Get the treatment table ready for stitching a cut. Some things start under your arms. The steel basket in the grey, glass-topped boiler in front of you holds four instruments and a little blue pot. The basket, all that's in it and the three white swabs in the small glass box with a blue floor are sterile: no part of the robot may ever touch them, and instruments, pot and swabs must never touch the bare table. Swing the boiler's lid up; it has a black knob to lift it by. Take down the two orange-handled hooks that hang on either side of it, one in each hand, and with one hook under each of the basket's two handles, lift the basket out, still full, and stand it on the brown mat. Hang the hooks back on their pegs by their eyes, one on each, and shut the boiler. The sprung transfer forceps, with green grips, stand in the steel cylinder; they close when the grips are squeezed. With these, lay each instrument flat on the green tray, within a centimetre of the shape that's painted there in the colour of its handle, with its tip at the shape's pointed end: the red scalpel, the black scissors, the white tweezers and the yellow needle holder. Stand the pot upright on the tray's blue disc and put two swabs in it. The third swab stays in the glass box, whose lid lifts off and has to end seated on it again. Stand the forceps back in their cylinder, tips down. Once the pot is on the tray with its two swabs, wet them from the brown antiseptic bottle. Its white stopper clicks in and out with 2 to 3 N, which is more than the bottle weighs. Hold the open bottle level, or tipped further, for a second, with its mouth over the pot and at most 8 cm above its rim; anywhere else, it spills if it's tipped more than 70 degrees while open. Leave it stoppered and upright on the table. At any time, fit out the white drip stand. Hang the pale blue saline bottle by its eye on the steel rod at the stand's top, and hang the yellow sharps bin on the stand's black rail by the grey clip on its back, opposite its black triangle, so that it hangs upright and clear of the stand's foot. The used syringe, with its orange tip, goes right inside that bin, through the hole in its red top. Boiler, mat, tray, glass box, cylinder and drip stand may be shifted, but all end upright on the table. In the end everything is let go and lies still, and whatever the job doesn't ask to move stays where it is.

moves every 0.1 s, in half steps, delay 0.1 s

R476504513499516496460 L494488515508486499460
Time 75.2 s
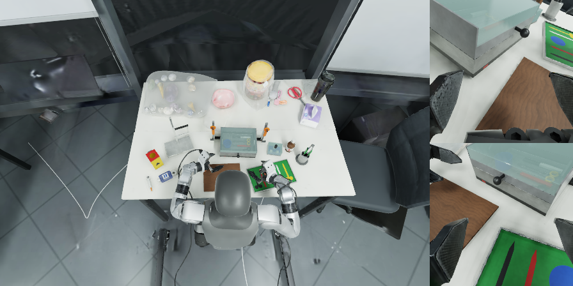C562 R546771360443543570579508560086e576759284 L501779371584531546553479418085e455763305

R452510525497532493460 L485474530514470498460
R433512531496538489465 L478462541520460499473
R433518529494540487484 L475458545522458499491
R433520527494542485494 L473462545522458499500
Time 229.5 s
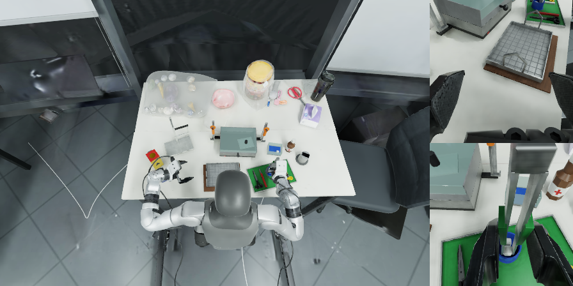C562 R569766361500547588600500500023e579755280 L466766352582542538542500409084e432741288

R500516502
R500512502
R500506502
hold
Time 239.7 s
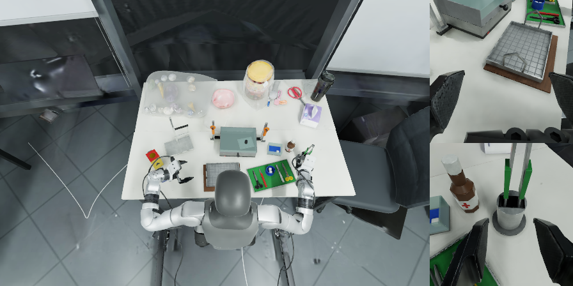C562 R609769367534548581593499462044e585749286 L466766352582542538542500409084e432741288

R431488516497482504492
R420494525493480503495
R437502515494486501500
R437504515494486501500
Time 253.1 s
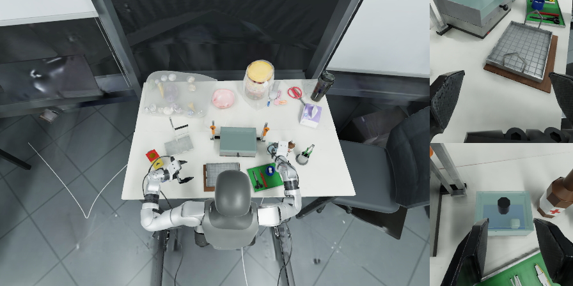C562 R580774385516559579598498481049e580751306 L466766352582542538542500409084e432741288

R561488495516528498500
R558498502512524498500
R553504500508520497500
R540512502507514497500
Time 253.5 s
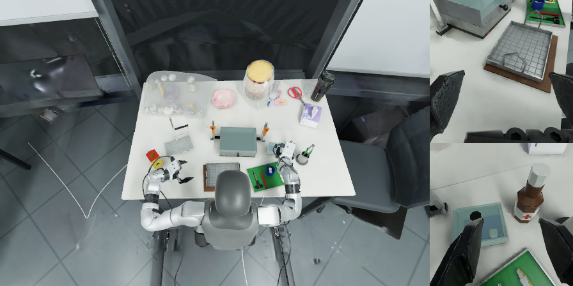C562 R589771384528551581594500467055e580753303 L466766352582542538542500409084e432741288

R532516505505510497500
R523518505502508498500
R518518505500506498500
R515514506502506498500
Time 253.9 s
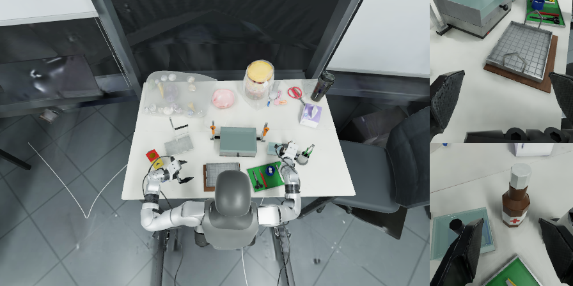C562 R594773385534549581592500461055e579753303 L466766352582542538542500409084e432741288

R515512506502506498500
R515512506502506498500
R511510506
R508506501
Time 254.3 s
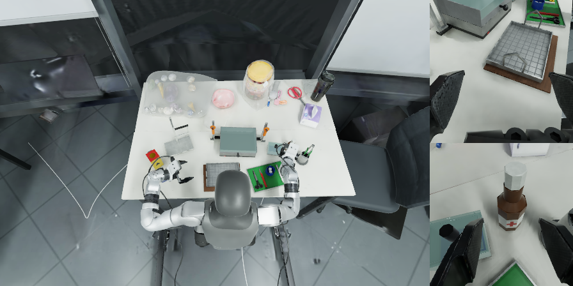C562 R596775386536547580591501459055e578754304 L466766352582542538542500409084e432741288

R504504499
hold
hold
R510512516
R516520529
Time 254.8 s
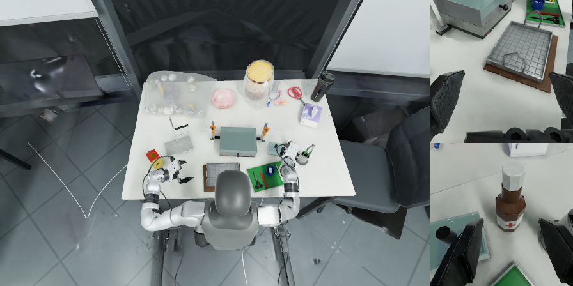C562 R596775387537547580591501458055e578754304 L466766352582542538542500409084e432741288

R516520531
R515522524
R513520520
R512516518
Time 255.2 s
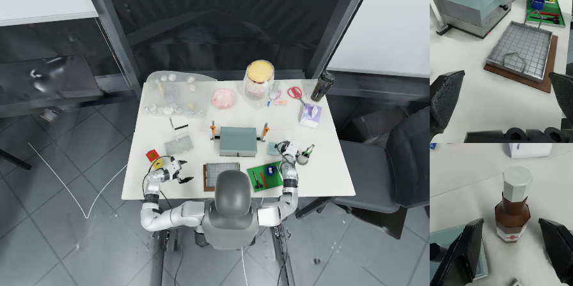C562 R599778392537547580591501458055e577753309 L466766352582542538542500409084e432741288

R510514514
R508512513
R506508513
R506508513
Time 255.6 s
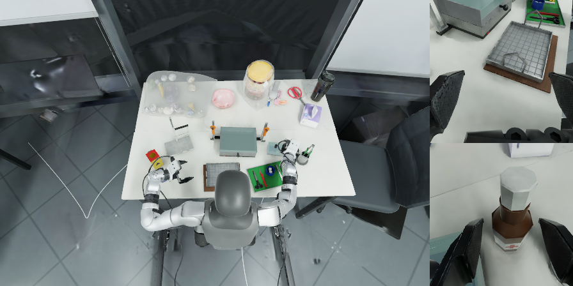C562 R600780394537547580591501458055e576752312 L466766352582542538542500409084e432741288

R504508513
R503508510
R501506506
hold
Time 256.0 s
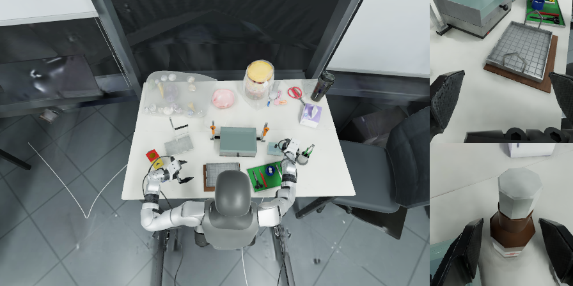C562 R601782396537547580590500457055e575751315 L466766352582542538542500409084e432741288

R497498504500498498470
R497498504500498498470
R497498504500498500482
R500498502500500500487
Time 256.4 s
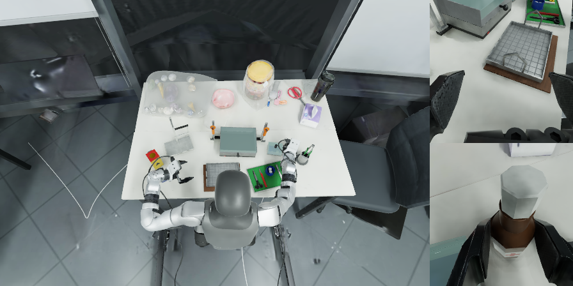C562 R601782396537547580591500458039e574751315 L466766352582542538542500409084e432741288

R498498502500500500488
R500498502500500500488
R498498502
hold
hold
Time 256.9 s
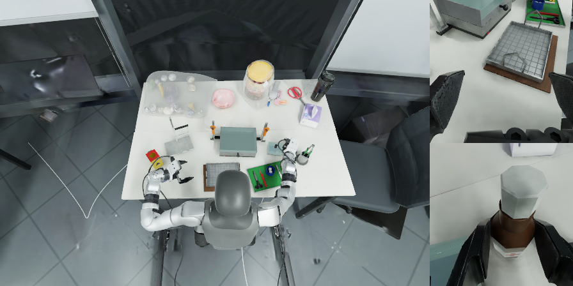C562 R601782397537548580591500458039e575750315 L466766352582542538542500409084e432741288

hold
R500468500502496500490 L525492506500502498460
R500438500502492500490 L551482511501506496460
R500414500502490500490 L571476512501508492464
R500442498500492502490 L551484508499506494483
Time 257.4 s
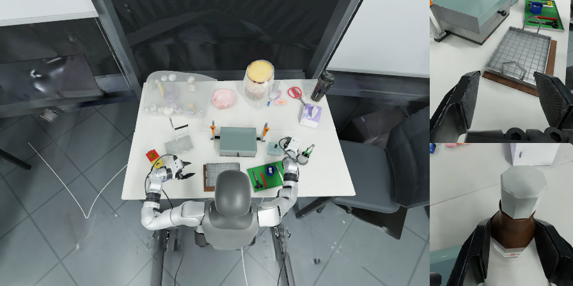C562 R601775397535547581592499461039e577749314 L471763353584540537540500408048e432741290

R488454496500484502490 L553486508499506494493
R481454493500476502490 L563482511499508492500
R475448490502470502490 L573476511501510492500
R464466485499468504490 L577478509499510492500
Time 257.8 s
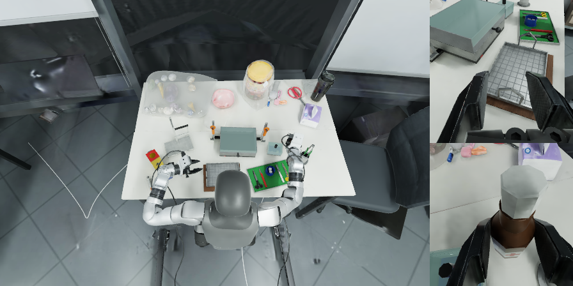C562 R599766396526547584596498471039e581745313 L481759356587536534536501407036e433742295

R455480479499468504490 L579480510497510492500
R453484479500470502490 L575480511497510492500
R451482479502470502490 L575484509497510492500
R449484478502470502490 L577482509499510492500
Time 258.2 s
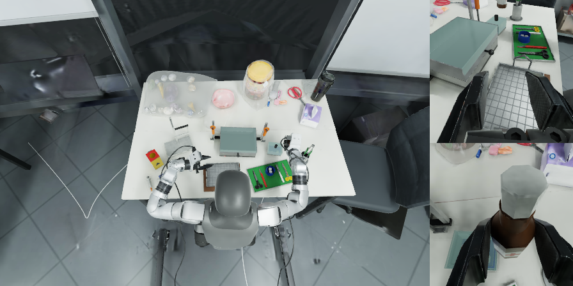C562 R592762393509548587600498490039e584743308 L494754359590532529531501405036e435745303

R451488477502470502490 L575482509497510492500
R449486476502470502490 L575482509497510493500
R449488476504470503490 L577482511497510493500
R451488477504470503490 L573482513499510494500
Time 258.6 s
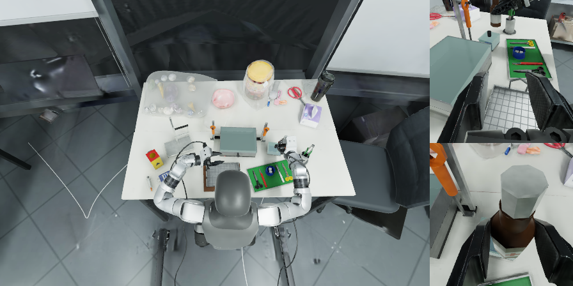C562 R582761389492548587600499510039e586742305 L508750361593526524525500403036e441747313

R451488477504470503490 L573482513499510494500
R449486476502470502490 L575482515501508494500
R451488477502472502490 L573482515501508494500
R449492476502472502490 L572482517503508496500
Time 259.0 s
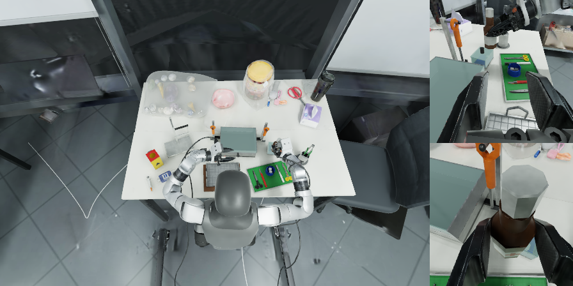C562 R572760385475548584596499529039e588741302 L521745364596521518519499402036e449748322

R449492474502470502490 L576478517503508494500
R451492475500470502490 L574480517503508494500
R446492472500466500490 L547490511502506498500
R438494469500462500490 L521496505
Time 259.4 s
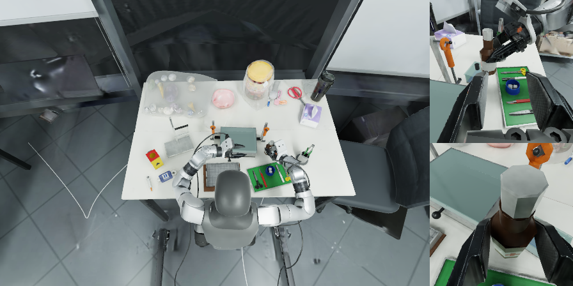C562 R562759380459548578588500547039e588740301 L533742366598517513514498401036e458748329

R457492478502474500490 L506498501
R460492480502476500490 L506494499
R460492482502476500490 L506492499
R457492479502474500490 L506492499
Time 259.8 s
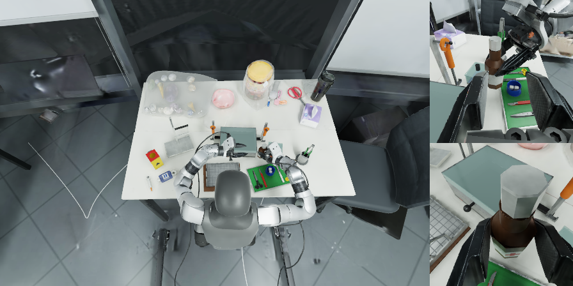C562 R552758375444548568578501563039e589739301 L534742367598517513514498401036e459748330

R475494488502484500490 L507494497
R481494491502486500490 L504496499
R485494494502488500490 L502498498
R483494491502488500490
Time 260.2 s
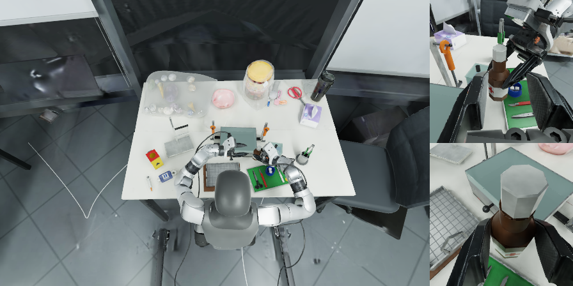C562 R546758373436548561569500572039e589739302 L534741367598517513513500401036e459747330

R487496492502490500490
R489494494502492500490
R490494497502494502490
R490494497502494502490
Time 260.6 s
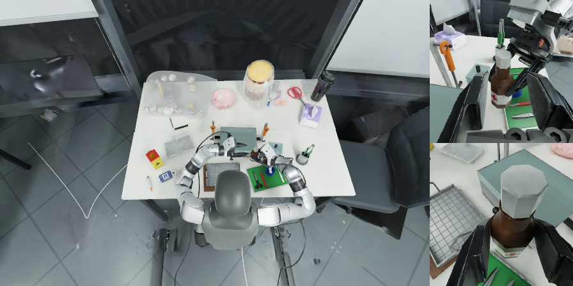C562 R542758371432548556564500577039e588738303 L535741367598517513513500401036e459747330

R490494497502494502490
R494494499
R498494502
R503496505
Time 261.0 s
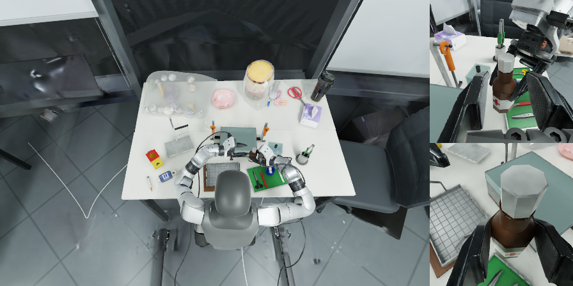C562 R540757370430547553560500580039e588738303 L535741367598517513513500401036e459747330

R503496505
R505496505
R505496505
R505496505
R505496505
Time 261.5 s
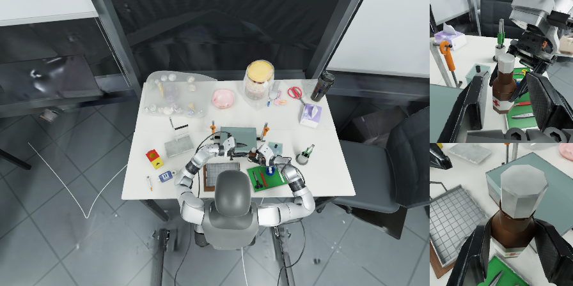C562 R540757370430547553560500580039e588738303 L535741367598517513513500401036e459747330

R504500503
hold
hold
hold
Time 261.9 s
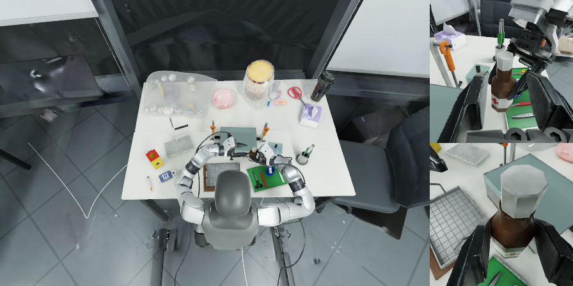C562 R540757370430546554561500579039e588739303 L535741367598517513513500401036e460747330

L518502503
L532506505
L531506507
L523510511
L521508509
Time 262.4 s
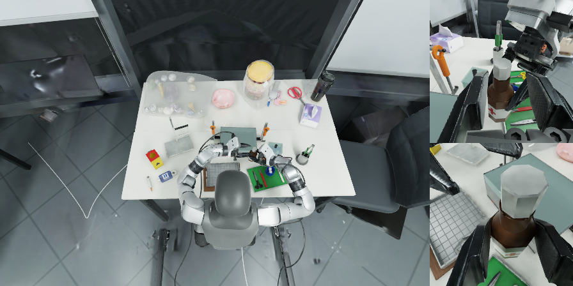C562 R540757370430546554561500579039e588739303 L539742367598517512512500401036e463747332

L521506509
L517506509
L515506506
L509504505
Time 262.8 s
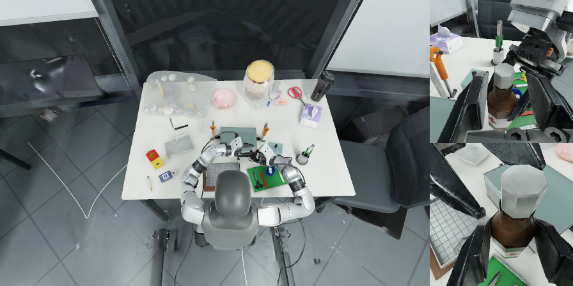C562 R540757370430546554561500579039e588739303 L543743368598517512512500401036e466747332

L511502506
L513502506
L511502506
L505504505
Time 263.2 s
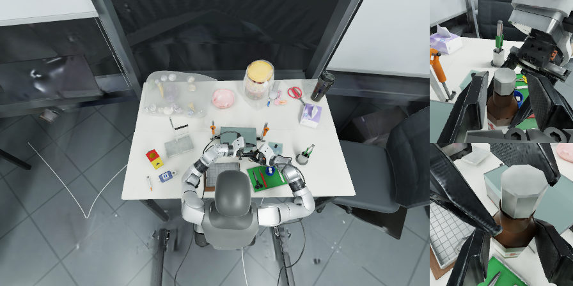C562 R540757370430546554561500579039e588739303 L545743368598517512512500401036e468747333

L501502504
hold
hold
L500500502500498500473
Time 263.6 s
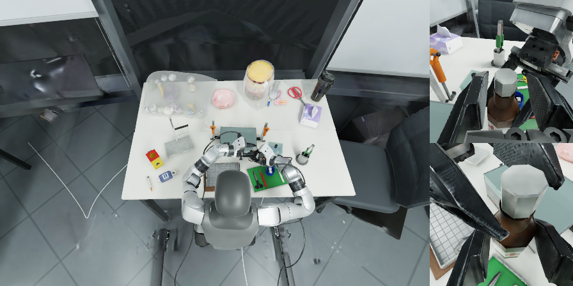C562 R540757370430546554561500579039e588739303 L546743368598517512512500401036e468747333

L500500502500498500473
L500500500500498500484
L500500500500500500490
L500500498500500500490
